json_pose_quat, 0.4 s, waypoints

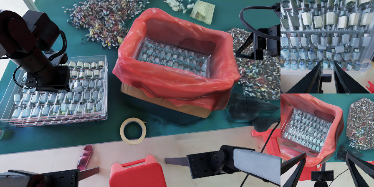R 276 -354 302, 47 -1 -88, -1 -100 0, 98. L 290 234 146, 5 3 -100, -1 -100 -3, 33. Camera 50 16 550, 44 -11 -89, -11 -99 6
{"right": {"position": [0.276, -0.354, 0.302], "rotation": [0.003, 0.970, -0.005, 0.243], "gripper": 0.098}, "left": {"position": [0.290, 0.234, 0.146], "rotation": [0.016, -1.000, 0.004, -0.024], "gripper": 0.033}}

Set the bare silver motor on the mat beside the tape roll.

{"left": {"position": [0.309, 0.242, 0.149], "rotation": [0.000, -1.000, 0.004, -0.001], "gripper": 0.035}}
